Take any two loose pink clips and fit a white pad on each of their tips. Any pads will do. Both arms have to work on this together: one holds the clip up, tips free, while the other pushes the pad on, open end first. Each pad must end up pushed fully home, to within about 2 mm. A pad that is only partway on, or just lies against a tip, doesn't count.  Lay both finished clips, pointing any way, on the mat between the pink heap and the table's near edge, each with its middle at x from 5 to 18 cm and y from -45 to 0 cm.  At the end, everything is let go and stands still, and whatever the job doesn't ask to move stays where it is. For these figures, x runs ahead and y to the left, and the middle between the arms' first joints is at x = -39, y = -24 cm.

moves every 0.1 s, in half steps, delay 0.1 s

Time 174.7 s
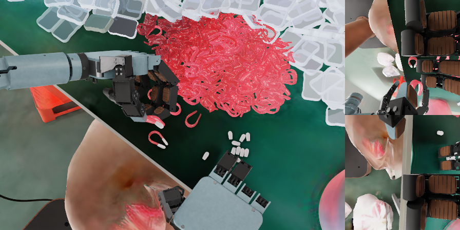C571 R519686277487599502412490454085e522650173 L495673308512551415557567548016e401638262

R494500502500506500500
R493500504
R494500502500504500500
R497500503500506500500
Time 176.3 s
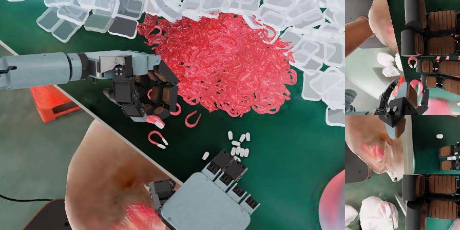C571 R516686279488599503408490463085e514650178 L495673308512551415557567548016e401638262

hold
R503496497
R506494495
R506482498
R503470500
R501480502
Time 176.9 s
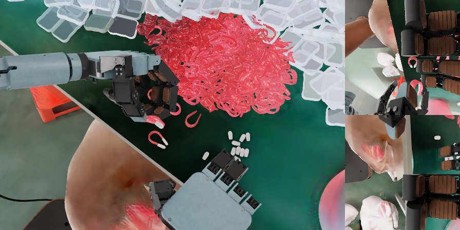C571 R516684278488599503408489462085e514650178 L495673308512551415557567548016e401638262

R500494500
hold
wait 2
R501496507502498499500e504498502
R502484522510492497500e515496503
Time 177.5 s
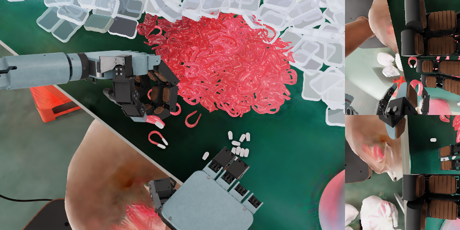C571 R516682279487599503408489462085e515649178 L495673308512551415557567548016e401638262

R500468538519484495500e528494503
R499456550522476492500e542488507
R494450556525468490500e553482508
R487450554524462488500e562476509
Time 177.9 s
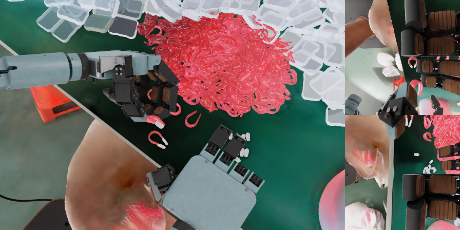C571 R515674288489598516415499448085e522647179 L495673308512551415557567548016e401638262

R481456546521458488500e568470507
R479470535515454487500e572464506
R484488518504454486500e574460502
R493508504494456487500e571456499
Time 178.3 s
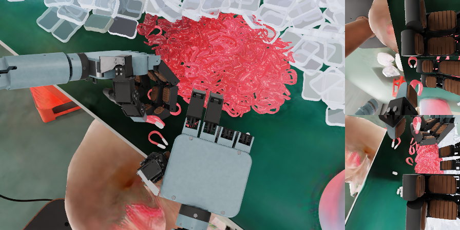C571 R509666297488596526437513423086e536641181 L495673308512551415557567548016e401638262

R502524490490460488500e567452497
R522538479483466488500e563450495
R537546470477474488500e556452493
R549546465476482489500e548456489
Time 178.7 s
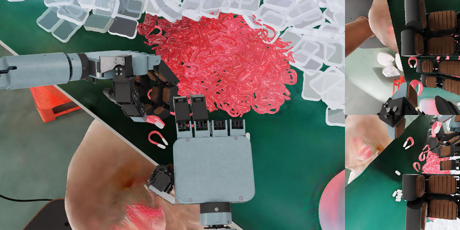C571 R509672294489599513463508407085e550631180 L495673308512551415557567548016e401638262

R553544464475488492500e541460490
R552536468478492492500e531466490
R542526476484496493500e521476494
R527514486492500496500e512486496
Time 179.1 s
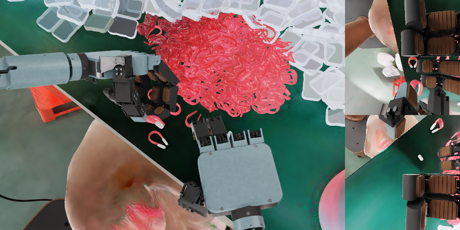C571 R519681287494600495472493404085e558623178 L495673308512551415557567548016e401638262

R512504496e504494499
hold
hold
hold
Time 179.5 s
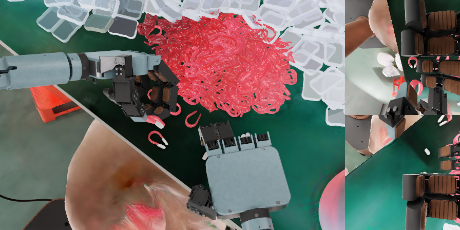C571 R522683286495600492472491404085e559621178 L495673308512551415557567548016e401638262

hold
R500502500500498500500
R502504499
R504504499500496497500
R503504500
R504504499
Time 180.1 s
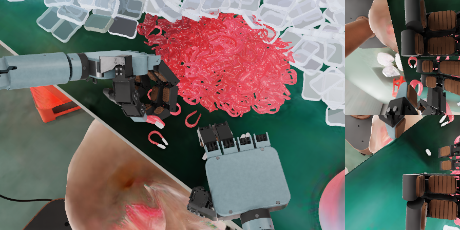C571 R522683285495600492474491404085e560620179 L495673308512551415557567548016e401638262

R502504499500496500500
R502504499
R504504502500496500500e497506497
R503504500e496508495
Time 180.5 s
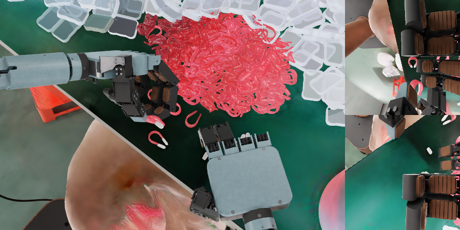C571 R523684285496600492476492403085e560619179 L495673308512551415557567548016e401638262

R503502500
R497506500
R497506500
R497506500
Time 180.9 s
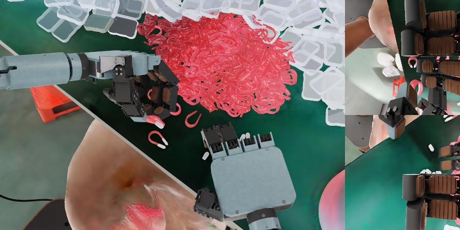C571 R524685285496600492476492403085e560620179 L495673308512551415557567548016e401638262

R498506501
hold
R499504498
R499504498e495510494
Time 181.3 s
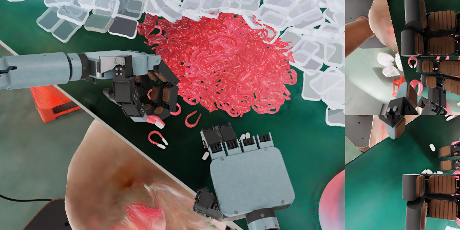C571 R524686285496600492476492403085e559621179 L495673308512551415557567548016e401638262

R500504500e495512494
hold
hold
hold
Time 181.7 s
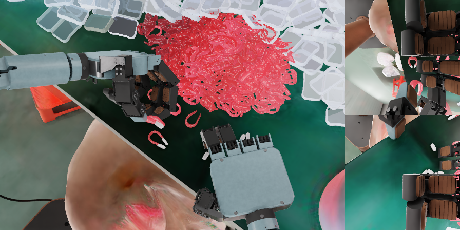C571 R524686285496600492476492403085e559622178 L495673308512551415557567548016e401638262

hold
R499502498
R499504498
R497504500
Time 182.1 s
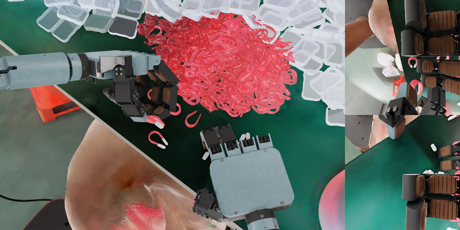C571 R523686285496600492476492403085e559622178 L495673308512551415557567548016e401638262

hold
hold
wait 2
R504500492500496500500
R506500485
